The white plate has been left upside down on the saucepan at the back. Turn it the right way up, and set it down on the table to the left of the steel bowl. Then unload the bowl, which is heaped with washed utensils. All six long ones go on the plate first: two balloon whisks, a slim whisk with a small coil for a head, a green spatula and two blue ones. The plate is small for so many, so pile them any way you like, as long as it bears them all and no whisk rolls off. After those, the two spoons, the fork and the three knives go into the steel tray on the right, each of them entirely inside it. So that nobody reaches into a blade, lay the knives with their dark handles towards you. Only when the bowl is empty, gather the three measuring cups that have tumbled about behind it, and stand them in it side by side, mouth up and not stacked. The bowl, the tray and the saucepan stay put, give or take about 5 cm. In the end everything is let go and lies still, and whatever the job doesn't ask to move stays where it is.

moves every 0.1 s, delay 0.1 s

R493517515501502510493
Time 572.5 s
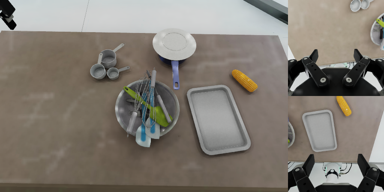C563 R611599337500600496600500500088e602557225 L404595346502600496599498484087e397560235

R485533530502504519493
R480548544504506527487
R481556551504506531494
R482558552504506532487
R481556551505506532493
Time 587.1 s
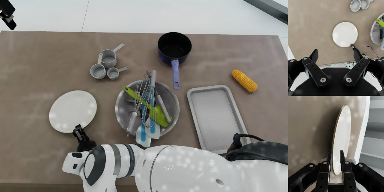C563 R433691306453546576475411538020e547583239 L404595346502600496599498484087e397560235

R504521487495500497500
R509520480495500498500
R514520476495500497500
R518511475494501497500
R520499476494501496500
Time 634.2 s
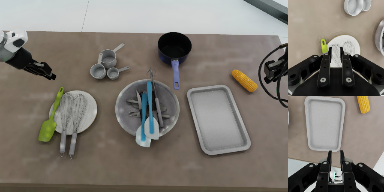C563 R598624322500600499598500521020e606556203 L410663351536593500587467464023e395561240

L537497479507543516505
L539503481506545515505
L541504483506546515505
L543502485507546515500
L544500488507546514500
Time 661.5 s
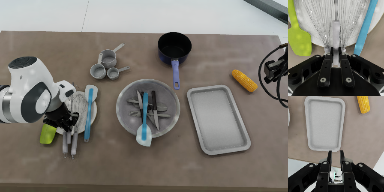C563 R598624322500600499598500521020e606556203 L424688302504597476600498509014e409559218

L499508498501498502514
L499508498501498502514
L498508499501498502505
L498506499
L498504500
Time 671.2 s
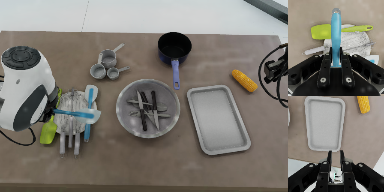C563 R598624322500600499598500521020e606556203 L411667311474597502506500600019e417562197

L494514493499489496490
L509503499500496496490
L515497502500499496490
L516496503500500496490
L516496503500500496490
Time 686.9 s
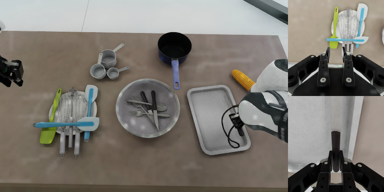C563 R600692306502599484599500514017e601556219 L403625320500600500600500504033e400559200

R501517504
R501514504
R501509503
R501506503
R501503503501500501514
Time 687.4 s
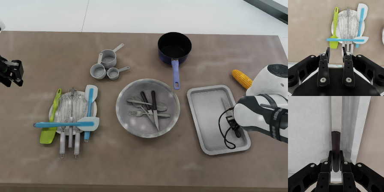C563 R600697306503599484599500513017e600557224 L403625320500600500600500504033e400559200

R501502503501500501510
R501501503501500500510
R501501503
R501502502
R501502501
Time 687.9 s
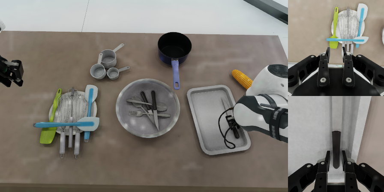C563 R599697306502599484599500513027e600557224 L403625320500600500600500504033e400559200

R501502500
hold
hold
hold
hold
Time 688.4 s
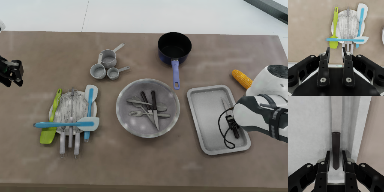C563 R600697306502599484599500513027e601557223 L403625320500600500600500504033e400559200

hold
R498476501502496501500
R496452502503492501500
R489429505508482503500
R483413505511473504500
R473420504512465504500
R466433502511462503500
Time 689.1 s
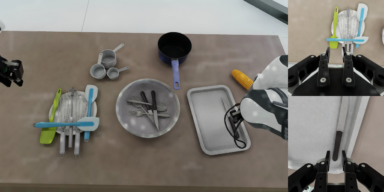C563 R596679311500600494593502536027e602556213 L403625320500600500600500504033e400559200

R461455503506458502500
R459473504502455500500
R456486509500452499500
R453492513499451498500
R451495517498451498500
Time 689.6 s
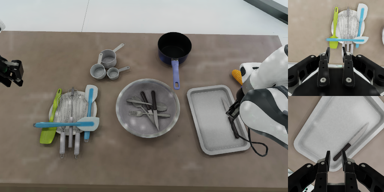C563 R581668314498600502558499582027e604556205 L403625320500600500600500504033e400559200

R450497520498452497500
R449498522498452498505
R449499523498452498505
R448498523498452498505
R447498522498452499500
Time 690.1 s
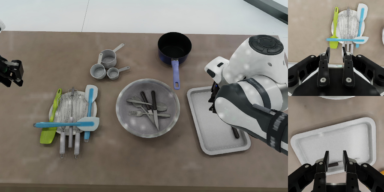C563 R564668321500600502498498600032e600556215 L403625320500600500600500504033e400559200

R446497521498452499500
R444497520498452499500
R443497519498452499500
R443497519497452499500
R443497518497452499500
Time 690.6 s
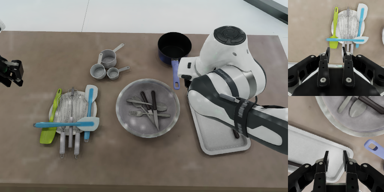C563 R546668329500600503439498579032e593558226 L403625320500600500600500504033e400559200

R444496518497452499500
R443496518497452499500
R443496518497452499500
R446500517497452499500
R449504516497452499500
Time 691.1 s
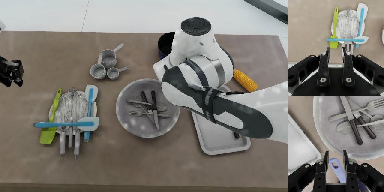C563 R528668337500600503404500526032e585562237 L403625320500600500600500504033e400559200

R456515513497465500500
R462524510497477500500
R472533507497488500500
R477539506498494500500
R482542505
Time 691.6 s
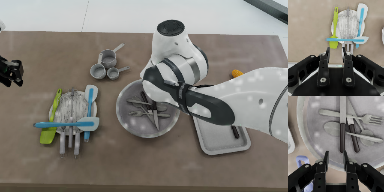C563 R517681341501600500400501495032e578569247 L403625320500600500600500504033e400559200

R484542504
R487527503
R489512502
R490499501
R491492501
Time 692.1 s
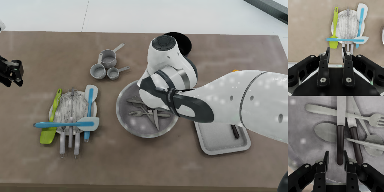C563 R515692341501600500400501494032e574573252 L403625320500600500600500504033e400559200

R493492500
R497496498
R501499497
R502500497
R502500498
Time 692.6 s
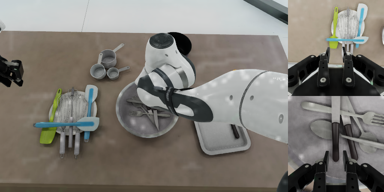C563 R513690342500600500400500493032e574573252 L403625320500600500600500504033e400559200

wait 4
R499505501
R498511503
R498514503
R498517503
R498518504
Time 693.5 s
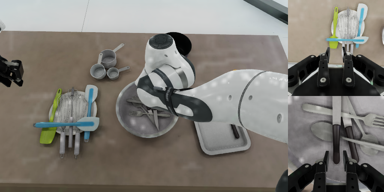C563 R513692341501600499400501493032e574573252 L403625320500600500600500504033e400559200

R497518505
R497517505
R497517505
R498513505e502505509
R498510504e504504508
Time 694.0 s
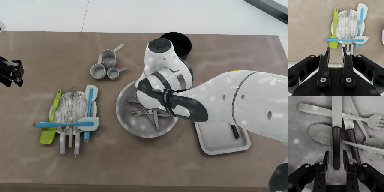C563 R513696341501600498400501493032e573575254 L403625320500600500600500504033e400559200

R499507505
R501505506
R502504507502501501468
R501505506502501501468
R501505504502501500470
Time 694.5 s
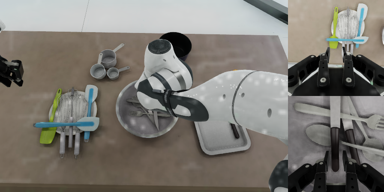C563 R513697341500600499400500494017e574575255 L403625320500600500600500504033e400559200

R501504502501500500483
R501504501501500500483
R501504501500500500483
R501505500
R501505500
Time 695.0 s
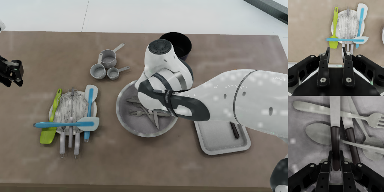C563 R513697342500600500400500494017e574575255 L403625320500600500600500504033e400559200

R501504499
R501504499
R501493499
R501482500
R501461500502500500490
R502441500
R505421496503500500490
R509410492
R517418486500505499490
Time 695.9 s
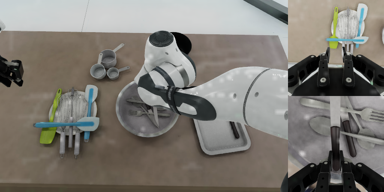C563 R512682344499600504400499494017e577571251 L403625320500600500600500504033e400559200

R523431482499510499490
R531454478498524499490
R537473475498535500490
R544486471498543500490
R548491468498546500490
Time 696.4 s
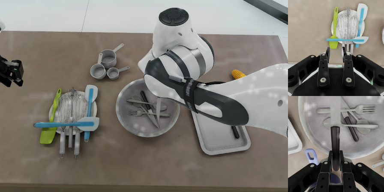C563 R521666341501600504403500526017e583564241 L403625320500600500600500504033e400559200

R549490467499548501490
R549489467499548501490
R549488468500548501490
R548489468500548501490
R548490469501548501490
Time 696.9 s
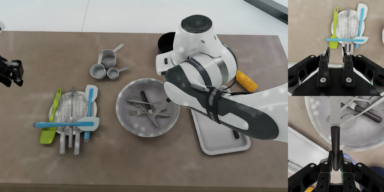C563 R539666332504600501443501582017e590560231 L403625320500600500600500504033e400559200

R547491469501548501490
R548491469501548502490
R548492469501548502490
R548492469501548502490
R547493469501548502490
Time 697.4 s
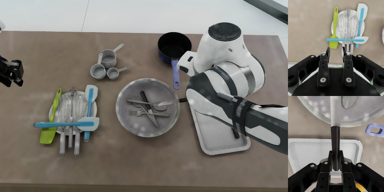C563 R554667325505600499498501600017e595557222 L403625320500600500600500504033e400559200

R546493469501548502490
R545494469501548502490
R545495469501549502490
R544495468501549503490
R542497469501549503490
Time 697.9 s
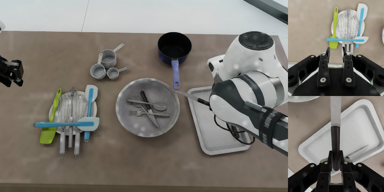C563 R572668317506600498558499581017e599556213 L403625320500600500600500504033e400559200

R540498469501548503490
R536504470501546504490
R533510471501544504490
R530527472501540505490
R529542473501537505490
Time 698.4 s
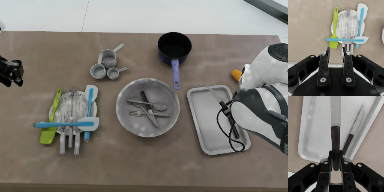C563 R588673310506600496594496535017e600556206 L403625320500600500600500504033e400559200

R517533478501525506490
R506519484500515506490
R496504491500508506490
R492496496500504505490
R492494497500503505490
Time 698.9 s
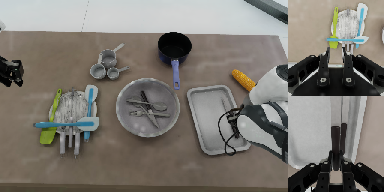C563 R594682305505600497599496515017e600556205 L403625320500600500600500504033e400559200

R492495496500502505490
R493494497500502505490
R495494497500500503490
R497495497
R498496496
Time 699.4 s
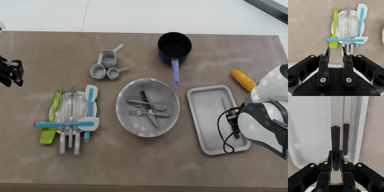C563 R593682305501600497599499512017e600556204 L403625320500600500600500504033e400559200

R498498496
R498500496
R499501496
R500502497
hold
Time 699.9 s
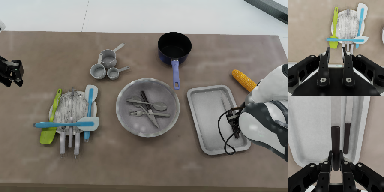C563 R592681304501600497599500514017e600556203 L403625320500600500600500504033e400559200

hold
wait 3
R500511501
R500524501
R500530502
R500534504
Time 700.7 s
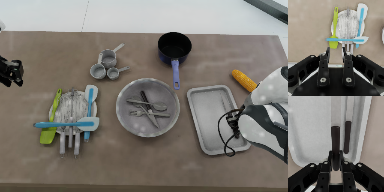C563 R592684303501600497599500514017e600556204 L403625320500600500600500504033e400559200

R500531505
R500527507
R500523508
R500521508
R500517508
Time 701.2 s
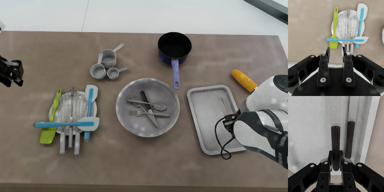C563 R592691302500600496599500514017e600556209 L403625320500600500600500504033e400559200

R500513507
R500510507500501500514
R500509507500501500510
R500508507500501500510
R500508507
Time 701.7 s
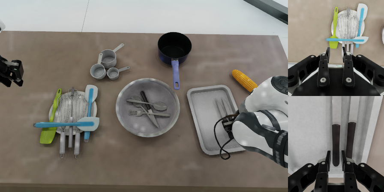C563 R592692303500600497599500514028e600556211 L403625320500600500600500504033e400559200

R500508506
R500507505
R500504504
R500501504
R501498503
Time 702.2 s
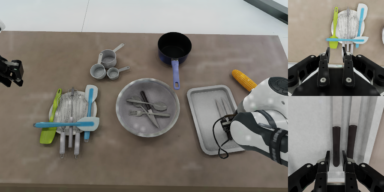C563 R592695304500600496599500513027e600556214 L403625320500600500600500504033e400559200

R501498501
R501498499
R501498498
R498475499500498500500
R496452499501496500500
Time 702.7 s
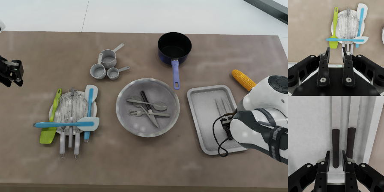C563 R592694305500600496599500513027e600556212 L403625320500600500600500504033e400559200

R487431501502491500500
R479419502504486501500
R461428503503479500500
R446444505501475499500
R432468509498472497500
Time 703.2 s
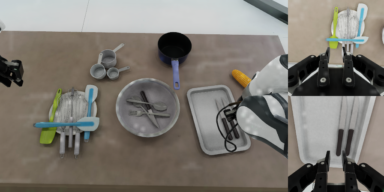C563 R584670309501600499596499528027e599556204 L403625320500600500600500504033e400559200

R426486513496471496500
R424498518494471495500
R425504522493472494500
R427506526493472493500
R429505528494471492500
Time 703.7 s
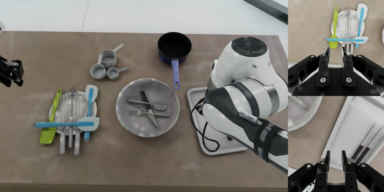C563 R554666314505600497581498558027e595557214 L403625320500600500600500504033e400559200

R431504529494471492500
R431502529495471491500
R431500530496471491500
R430500531496471491500
R429500531496471491500
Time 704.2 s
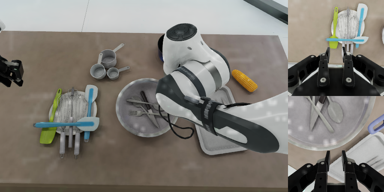C563 R527667323513599493557499582027e585562236 L403625320500600500600500504033e400559200

R428500532497471491500
R429502532497471491500
R429505532497471491500
R441515529498477493500
R453525526499483494500
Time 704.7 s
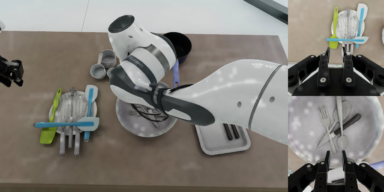C563 R501669331521597493526502597027e572576253 L403625320500600500600500504033e400559200

R471535521501490495500
R484539516502494495500
R492540513503496496500
R493539512504496497500
R495525511505496497500
